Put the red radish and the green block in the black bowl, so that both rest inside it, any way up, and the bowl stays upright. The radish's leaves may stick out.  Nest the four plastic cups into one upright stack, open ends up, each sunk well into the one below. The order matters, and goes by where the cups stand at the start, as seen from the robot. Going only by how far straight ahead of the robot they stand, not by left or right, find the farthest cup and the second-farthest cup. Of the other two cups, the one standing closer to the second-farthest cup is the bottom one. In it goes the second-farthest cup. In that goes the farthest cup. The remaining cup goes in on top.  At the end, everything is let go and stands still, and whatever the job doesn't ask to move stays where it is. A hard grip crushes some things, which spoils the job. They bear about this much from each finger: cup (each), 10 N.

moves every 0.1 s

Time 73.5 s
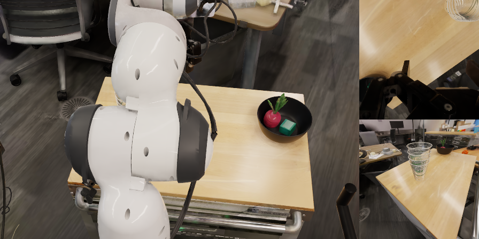C549 R499685467500600499434500575088e485616348

done
